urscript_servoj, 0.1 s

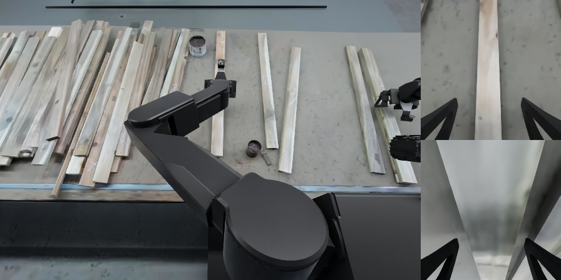R joints -71 48 106 -47 76 4 -46, 536 -492 35, 22 -4 -97, 12 99 -1, 79. L joints 60 -41 -84 86 82 42 -29, 577 247 94, 65 -3 -76, -4 -100 0, 80. Camera -3 277 752, 45 1 -89, 1 -100 -1
servoj([-1.2328, 0.8409, 1.8533, -0.8239, 1.3278, 0.0709, -0.7971]) # right
rq_move(53) # right
servoj([1.0543, -0.7091, -1.4611, 1.4927, 1.4346, 0.7414, -0.5144]) # left
rq_move(52) # left

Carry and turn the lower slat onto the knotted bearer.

servoj([-1.2322, 0.8386, 1.8542, -0.8262, 1.3284, 0.0719, -0.7973]) # right
rq_move(49) # right
rq_move(49) # left
